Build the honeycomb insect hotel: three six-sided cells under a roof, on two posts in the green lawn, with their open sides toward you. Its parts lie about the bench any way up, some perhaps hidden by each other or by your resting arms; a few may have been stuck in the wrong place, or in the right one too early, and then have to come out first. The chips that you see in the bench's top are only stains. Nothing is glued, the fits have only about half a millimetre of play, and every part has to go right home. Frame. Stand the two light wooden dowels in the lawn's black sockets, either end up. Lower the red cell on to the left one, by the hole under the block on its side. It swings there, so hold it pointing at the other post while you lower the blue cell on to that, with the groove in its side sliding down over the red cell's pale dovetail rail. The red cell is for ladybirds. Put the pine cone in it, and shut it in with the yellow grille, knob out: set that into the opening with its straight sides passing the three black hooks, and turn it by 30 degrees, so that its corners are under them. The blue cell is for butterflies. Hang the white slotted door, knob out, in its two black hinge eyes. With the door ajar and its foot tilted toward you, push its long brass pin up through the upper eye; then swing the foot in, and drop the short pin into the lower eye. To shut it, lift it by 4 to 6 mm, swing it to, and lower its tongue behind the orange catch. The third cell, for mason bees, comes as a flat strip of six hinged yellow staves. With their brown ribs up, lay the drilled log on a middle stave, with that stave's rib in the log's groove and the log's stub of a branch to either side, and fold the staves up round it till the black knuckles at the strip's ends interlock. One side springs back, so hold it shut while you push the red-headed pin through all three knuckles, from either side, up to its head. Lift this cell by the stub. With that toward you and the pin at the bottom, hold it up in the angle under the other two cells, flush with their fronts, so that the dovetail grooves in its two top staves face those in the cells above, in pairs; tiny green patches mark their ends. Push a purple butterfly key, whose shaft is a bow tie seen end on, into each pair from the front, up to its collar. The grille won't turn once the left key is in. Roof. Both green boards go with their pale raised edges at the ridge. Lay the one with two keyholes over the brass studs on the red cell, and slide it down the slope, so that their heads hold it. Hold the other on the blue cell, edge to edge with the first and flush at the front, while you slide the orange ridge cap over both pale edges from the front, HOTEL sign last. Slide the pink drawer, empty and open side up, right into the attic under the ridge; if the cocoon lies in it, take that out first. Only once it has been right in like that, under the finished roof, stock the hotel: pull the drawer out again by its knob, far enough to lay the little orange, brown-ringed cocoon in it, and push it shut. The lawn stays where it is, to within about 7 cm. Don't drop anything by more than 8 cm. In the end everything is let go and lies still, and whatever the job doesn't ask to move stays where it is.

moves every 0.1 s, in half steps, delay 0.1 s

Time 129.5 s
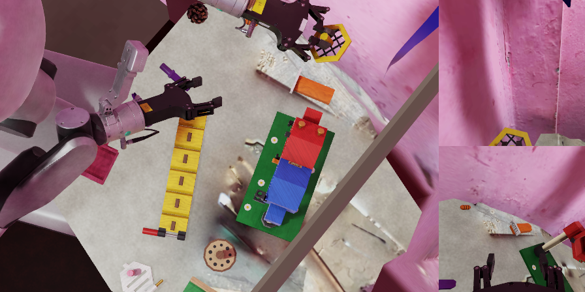C580 R494804330584535540553448433065e379792252 L543755336591521465463503407013e450777420

R488524562511480524500
R491522563510480522500
R491522563510480522500
R489522563508480523500
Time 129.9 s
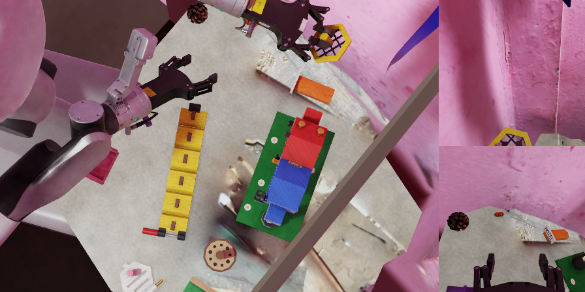C580 R491810343570545555571465439065e385793256 L543755336591521465463503407013e450777420

R491522563508480523500
R491522565510480522500
R496512537506490511500
R497510533503490509495
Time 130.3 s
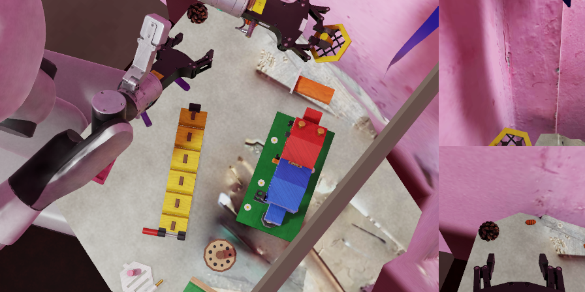C580 R488815355554551567583481448065e393794260 L543755336591521465463503407013e450777420

R493516539505488515495
R495514540507488514500
R497508522503492508500
R500506517502494506500
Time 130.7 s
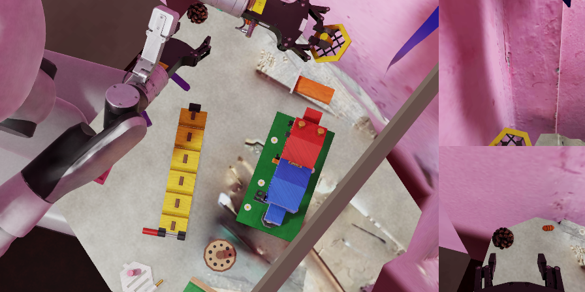C580 R486818362544553572588490453061e398795263 L543755336591521465463503407013e450777420

R497506520503494508500
R497506520503494508500
R498504518502494506500
R499504515501496504500
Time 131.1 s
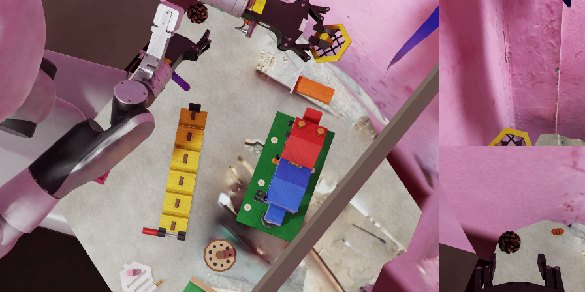C580 R486820366538554575590496457061e400794265 L543755336591521465463503407013e450777420

R499504515503496503500
R496504514504494505500e521494493
R496506514502496506500e524494491
R503504503
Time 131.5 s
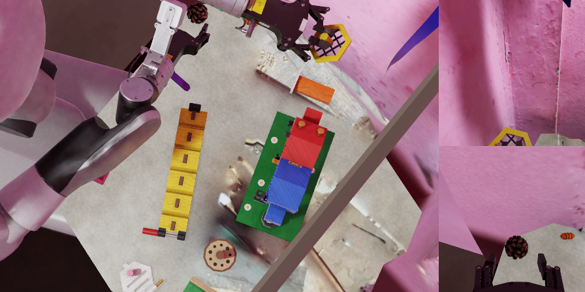C580 R485820369534553578592500460061e403794266 L543755336591521465463503407013e450777420

hold
Le505494507
Le505494507
hold
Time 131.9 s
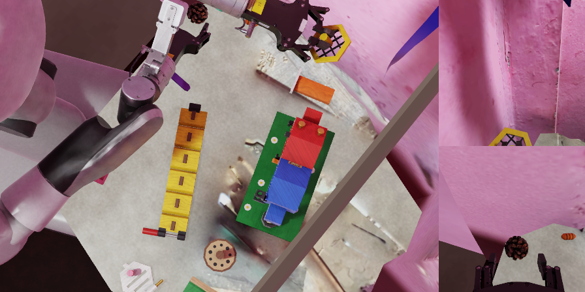C580 R485821370533554577592500460061e404794265 L543755336591522465463502407013e451777420

hold
hold
R505518509
R508530516
R506526517
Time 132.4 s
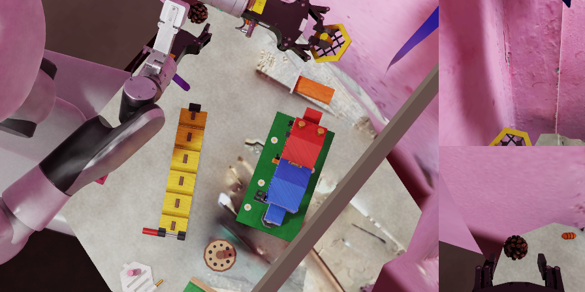C580 R486823370533554577592500460061e405794266 L543755336591521465463503407013e451777420

R508518516
R508514516
R505510515e520494501
R504506511e519494493
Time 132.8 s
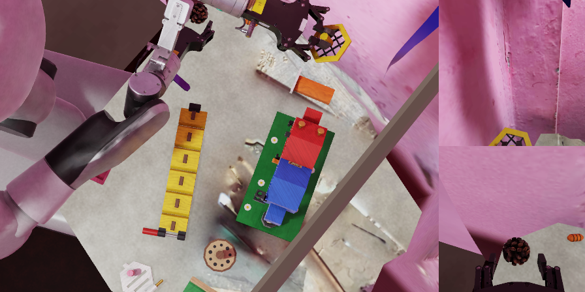C580 R487827374533554577592501460061e406793268 L543755336591521465463503407013e451777421

R505506507
R505506509
R505506513
R505504515
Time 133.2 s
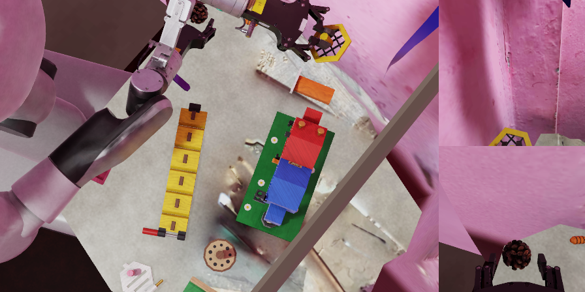C580 R488829375533554577592500460061e409793268 L543755336591521465463503407013e451777421

R503502509
R501498504e509496497
R503498501499500498460e508496493
R502498499499498498460
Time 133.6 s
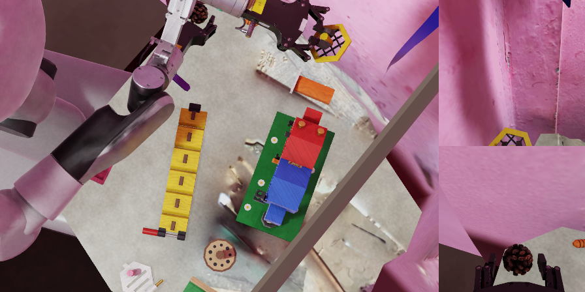C580 R488829377533554577592501460055e410792269 L543755336591521465463503407013e451777421

R500498500500498500460
R500500500500500500462
R502500499500500500462
R500500500500500500462
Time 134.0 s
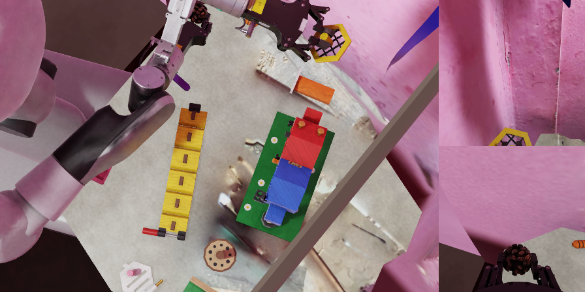C580 R488829377533554577592500461038e410792269 L543755336591521465463503407013e451777421

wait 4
R496474501502504499490
R492450503501508497490
R479458507503516497490
R471476508503524497490
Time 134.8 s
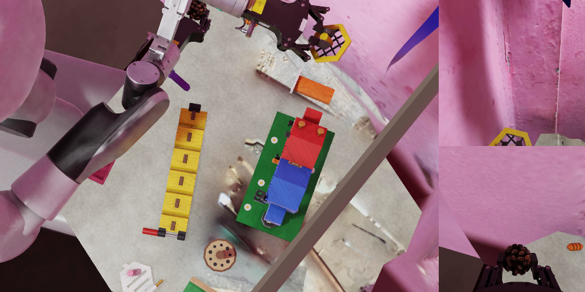C580 R488823377538553576590499456038e408793269 L543755336591521465463502407013e451777421

R477488495503532497490
R495486485505536496490
R516484469505534496490e458506508
R533480456505532496490e477502502
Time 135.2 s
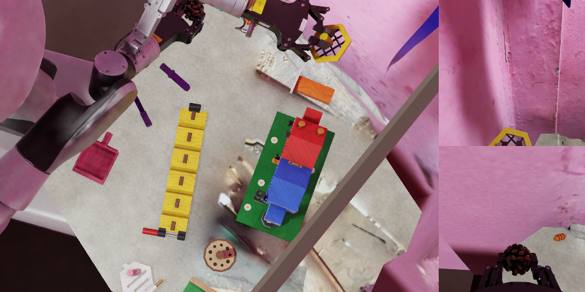C580 R487819374557550565577496436038e396796273 L543755336591521465463502407013e451777421

R530484464501522497490
R530484464501522497490
R539478454502528495490
R531484461503522497490
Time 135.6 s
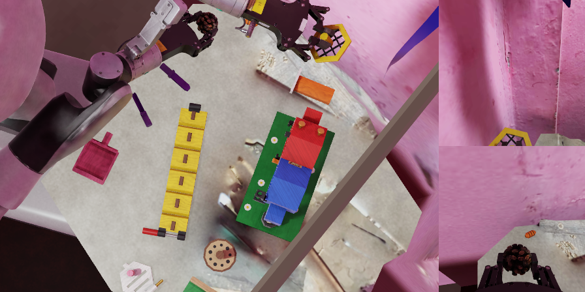C580 R495815365570547553563495422038e392796274 L543755336591521465463502407013e451777421

R528484460503522497490e492500503
R535478449502530495490e496500506
R528482458502524495490
R526482461503522497490
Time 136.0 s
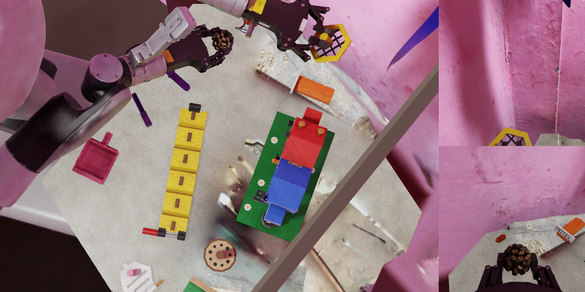C580 R502812355581544540547494412038e390796276 L543755336591521465463502407013e451777421

R532480448503528497490
R527482456503524497490
R525482457503524497490e505500502
R529480445502528495490e511500500
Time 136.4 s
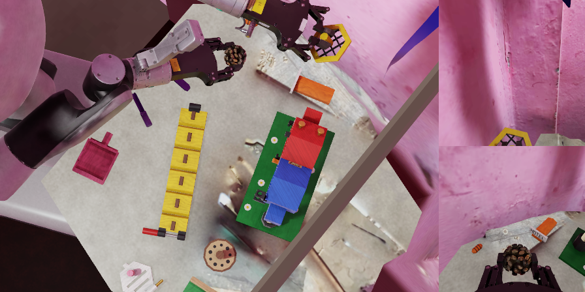C580 R508808346588541526530495405038e389796280 L543755336591521465463502407013e451777421

R525480457502522493490
R522482456502522495490
R525480444503528497490
R520486455503524497490e517500500
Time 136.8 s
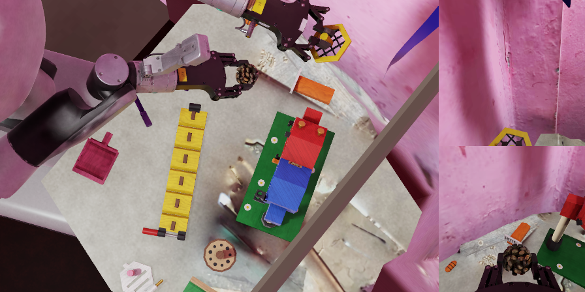C580 R513803335593537509512495401038e390796281 L543755336591521465463502407013e451777421

R520486455503524497490e524500496
R525478440500528494490
R520480455502522495490
R515482459501522497490
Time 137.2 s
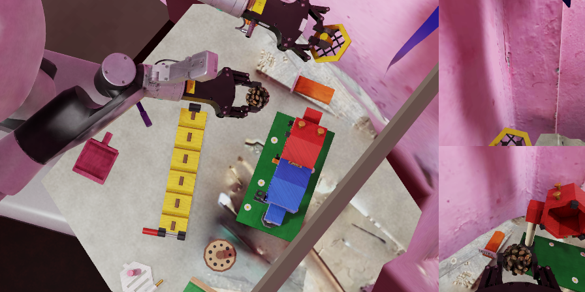C580 R517800324594534492493497400038e393796283 L543755336591521465463502407013e451777421

R514482450501526497490e530498496
R514482457502522495490e537498485
R512486474498510494490
R508492480499510498490
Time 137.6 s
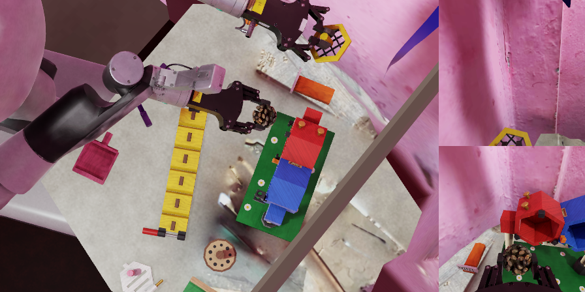C580 R520796315592532478477499403038e397795283 L543755336591521465463502407013e451777421

R506492476502512499490e523498492
R507488478501512497490e525498487
R508488482499508496490
R506494487499506498490
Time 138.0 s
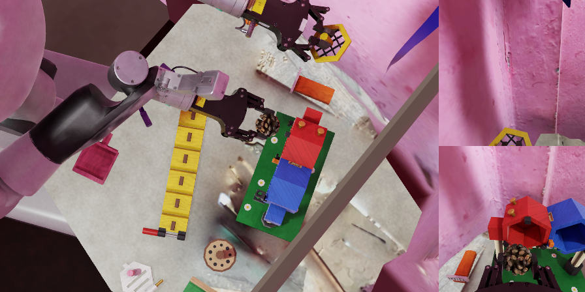C580 R521795310591531471470500405038e400795282 L543755336591521465463502407013e451777421

R504496486502508499490
R504494486502508499490
R505494485499508498490e514498493
R504494488499506498490e516498490
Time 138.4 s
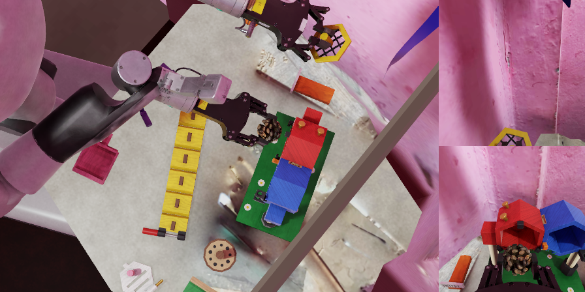C580 R522794308589530467465501406038e402795283 L543755336591521465463502407013e451777421

R504496494
hold
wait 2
R506500498
R512502498
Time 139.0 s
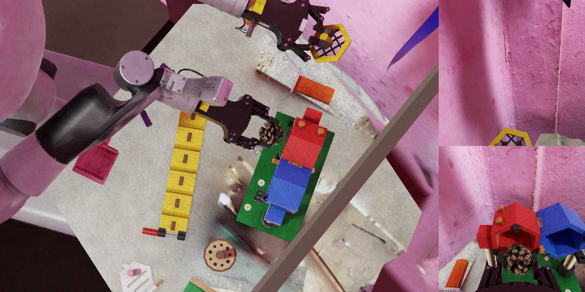C580 R523793306589530465463500407038e403794282 L543755336591521465463502407013e451777421

R514502497
R514500497
R516500497503500501490
R516498497
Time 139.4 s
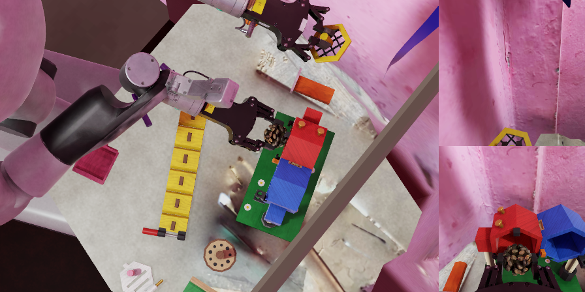C580 R525794306589530465463500407038e405794281 L543755336591521465463502407013e451777421

R516498497e519496489
R516500497e520496484
R514496493
R509498495
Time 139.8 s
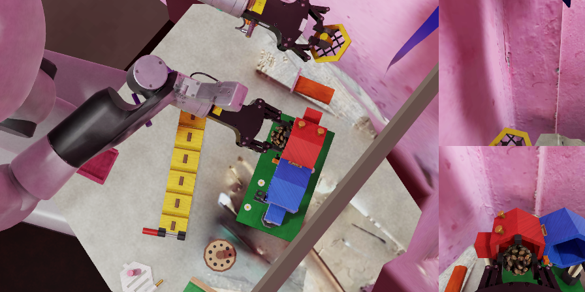C580 R528794305589531465463501407038e408793280 L543755336591521465463502407013e451777421

R509500495
R513500495
R515500495
R515500495
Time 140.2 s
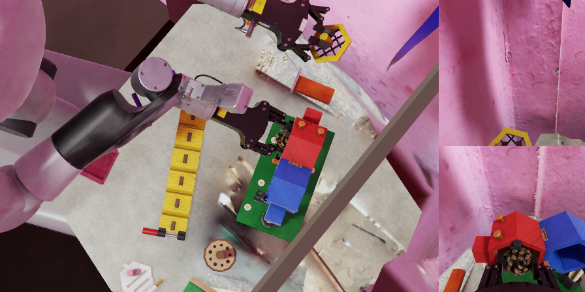C580 R530794304589531465463501407038e410793279 L543755336591521465463502407013e451777421

R508498499e516496486
R508498499e518494485
R513496493
R514500493
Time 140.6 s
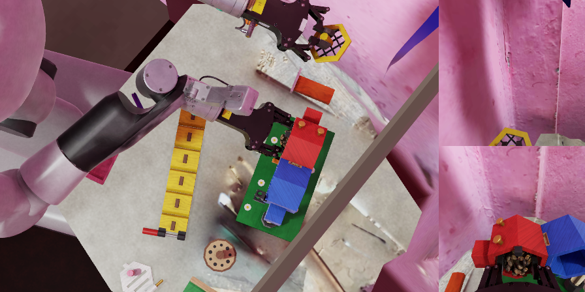C580 R532794303589531465463501407038e413792278 L543755336591521465463502407013e451777421

R515500495
R509500497
R500500500
R500500500
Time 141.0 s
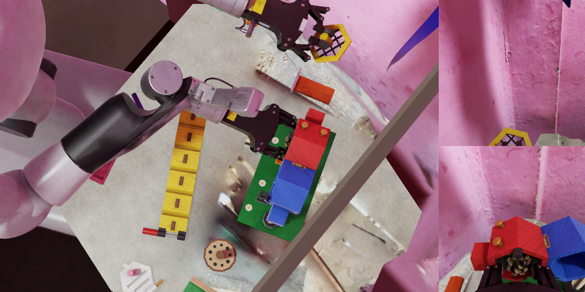C580 R534794302589530465463501407038e414791277 L543755336591521465463502407013e451777421

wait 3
R500502500500500500514
R500502500500500500507
hold
hold
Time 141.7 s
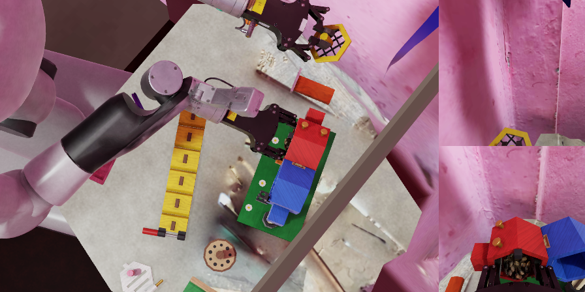C580 R534794302589530465463501407044e414791277 L543755336591521465463502407013e451777421

hold
hold
R483496506
R472490510
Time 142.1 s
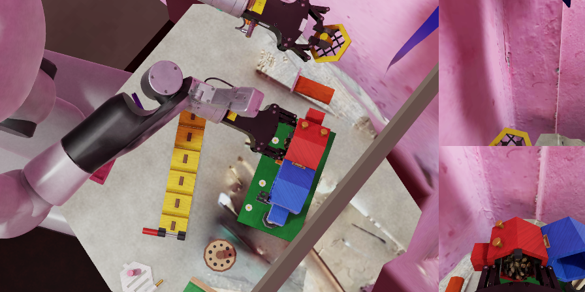C580 R534794302589530465463501407044e414791278 L543755336591521465463502407013e451777421

R469488513
R482492509
R484494508
R484492508
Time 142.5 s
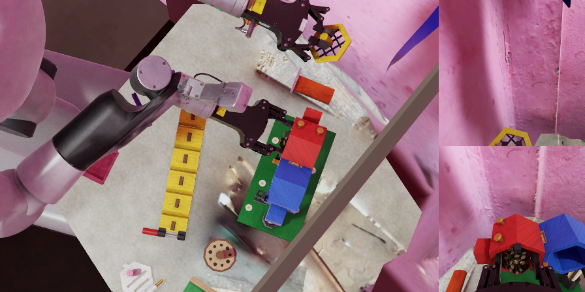C580 R529792304589530465463501407044e411792278 L543755336591521465463502407013e451777421

R484494508
R484494508
R484494508
R486494507
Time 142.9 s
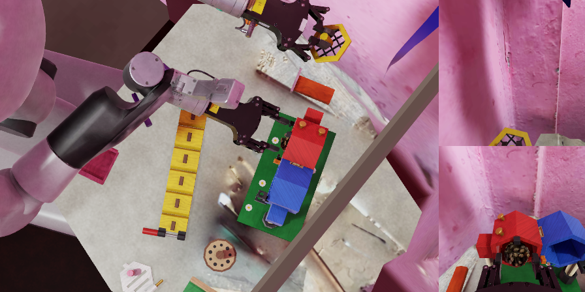C580 R526791305589530465463501407044e409793278 L543755336591521465463502407013e451777421

R487494505
R491494503
R496496501
hold
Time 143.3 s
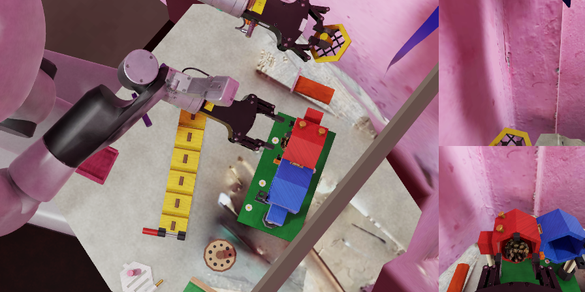C580 R524791306589531465463501407044e408793278 L543755336591521465463502407013e451777421

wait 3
R500502513493486505500
R502508525488472508500
R505508526486466507500
R507506525486466507500
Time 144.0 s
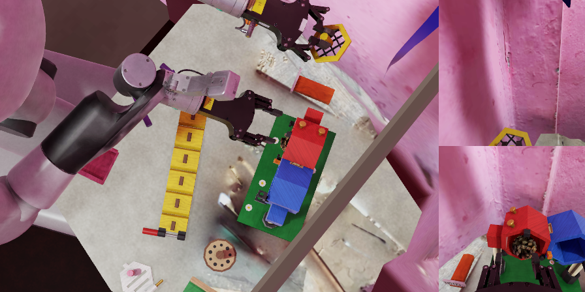C580 R524792310591533476476494403044e408793274 L543755336591521465463502407013e451777421

R506506523486466507500
R506504523486466507500
R503506520484466508500
R501506521486468507500
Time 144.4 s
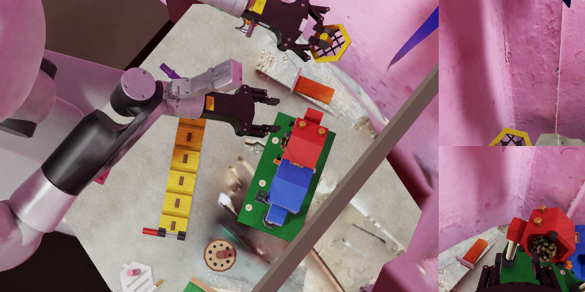C580 R525795316593538496502483401044e411791263 L543755336591521465463502407013e451777421

R495510517486468509500
R488512515486466509500
R484514510484466508500
R482516509484466508500
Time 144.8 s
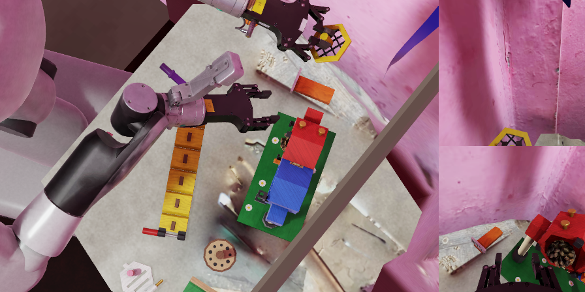C580 R523798320588545515528475407044e414787252 L543755336591521465463502407013e451777421

R480514509486466507500
R479514507486468507500
R475516502484468508500
R471516497484466508500
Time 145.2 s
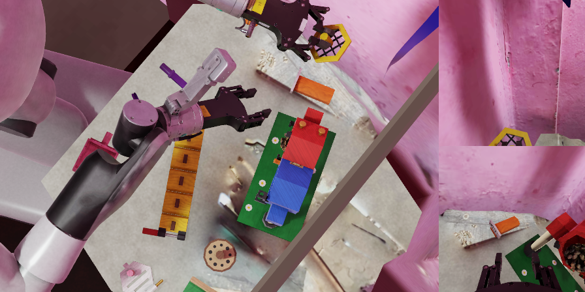C580 R517803323579553531552469420044e418779240 L543755336591521465463502407013e451777421

R469516490484466508500 L499502498
R466516487484468508500 L496506495499502498490
R464516483486468507500 L483526481502510493490
R462518484486466507500 L467548467505516490490
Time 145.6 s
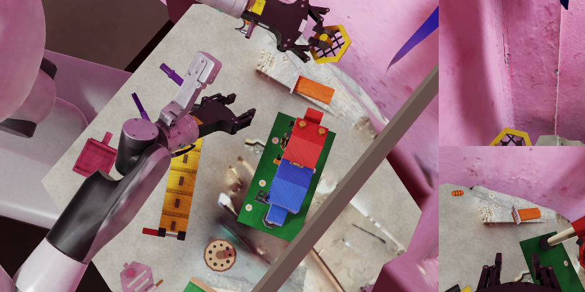C580 R509807322565562543572466440044e421769229 L543755335591519463462503408013e450776422

R469516479485472505500 L459562464505520490490
R474510480489478504500 L459562464506520492490
R472508482491478505500 L460564465506520492490
R485504486492486503500 L475542477504512494490
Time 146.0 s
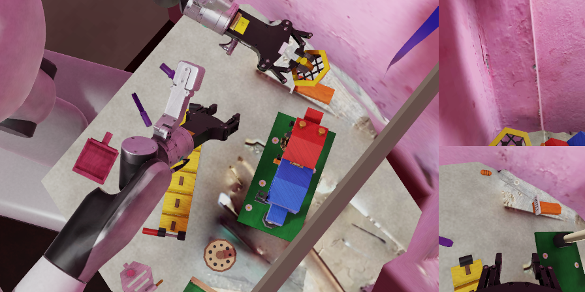C580 R502811319552570549584466459044e421759222 L535764327586511451450509414013e445774428

R486504484492488503495 L476546479505512496490
R472510482493482505495 L468546469503518490490
R470510475491478505500 L460562465505520490490
R481506481493486505500 L473544478504512494490
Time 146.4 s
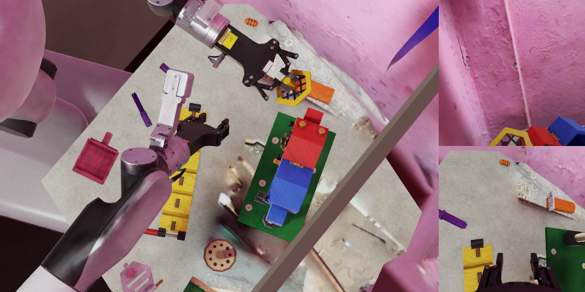C580 R496813316543574552590467471040e421754219 L529772321581506441441515420013e443772431

R484504480492488503500 L475542477505512496490
R473510478493482505500 L467546467503518490490
R470510470491478505500 L462558465503520490490
R484506478492486503500 L473542478502512495490
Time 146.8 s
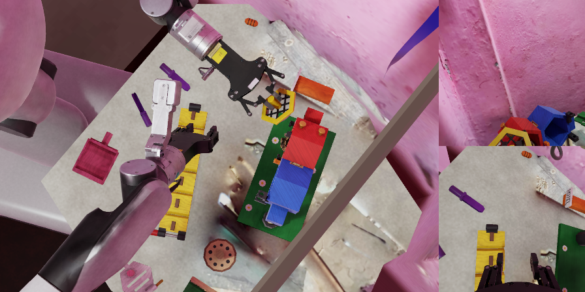C580 R491815312534578553594469485040e420749216 L523780315574503433434521428013e442772431

R478506468491484503500 L488518491
R459510455490474508500 L497504497
R473506461491482505500 L497504499
R478506457491482503495 L497504499
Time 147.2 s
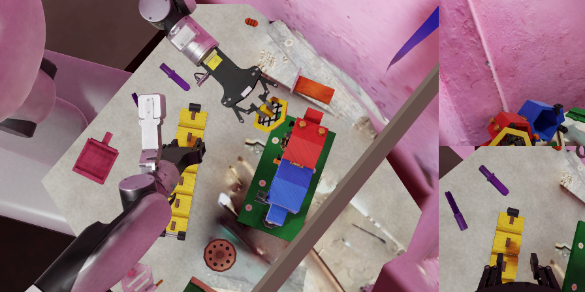C580 R484818305523582552596473501040e418744213 L521784313572502430432523431013e442773431

R463510450489474506495 L497502499
R472508451489482506500 L497502499
R474506450491482505500
R469506443491478505500e479490488
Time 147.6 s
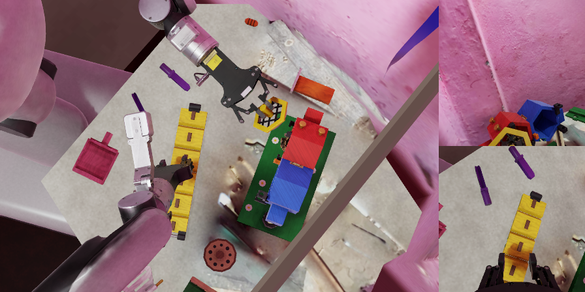C580 R477819296511586549596477517036e415740210 L521784313572502430432523431013e442773431

R472506440489480506500e478494491
R474504444492482507500
R472504438492480507500
R473504431489480506500
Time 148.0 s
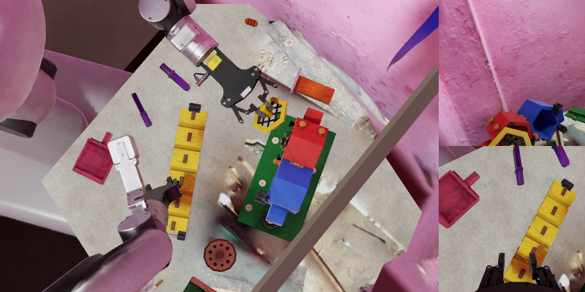C580 R470821285499590544593484534036e411738208 L521784313572502430432523431013e442773431

R475502430491482503500
R478500432491482505500
R477500430491482505500
R489500457494490502500
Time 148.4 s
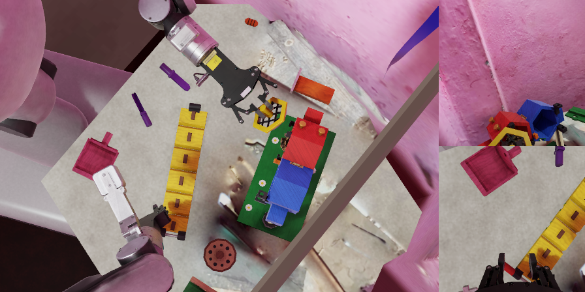C580 R464821271490592538587490548036e407735207 L521784313572502430432523431013e442773431

R490500453494492502500
R482498438493484505500
R484498431493486505500e492474494
R492498454494492502500e499474496
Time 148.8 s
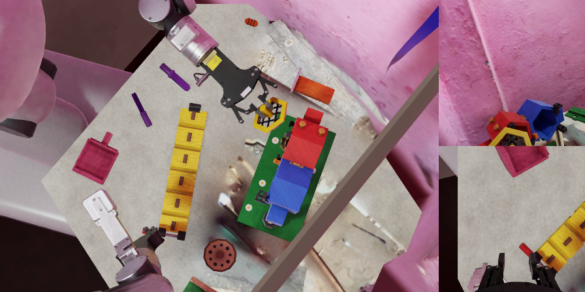C580 R460822260483593532582495557036e405734206 L521784313572502430432523431013e442773431

R496494459496494501500
R495494462496492501500
R495498463496494501500
R496498472498494501500
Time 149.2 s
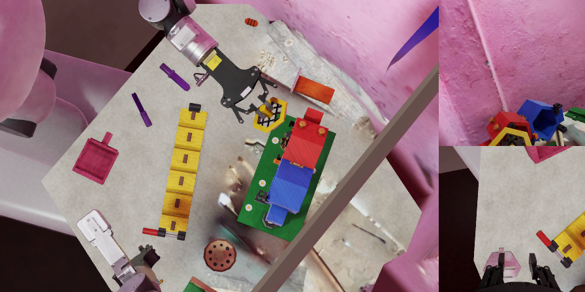C580 R459821252480594529579498562036e404730205 L521784313572502430432523431013e442773431

R496498476e504480499
R497498480498498501500e506476500
R501494480496496501500
R502496487
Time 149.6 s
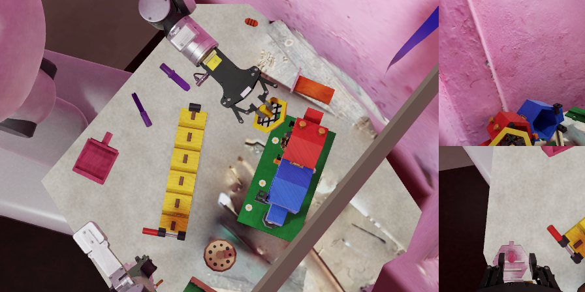C580 R457821247479594527577499564036e404728205 L521784313572502430432523431013e442773431

R500498487
R499498485498498501500
R498498488e509478501
R501498496e509478501
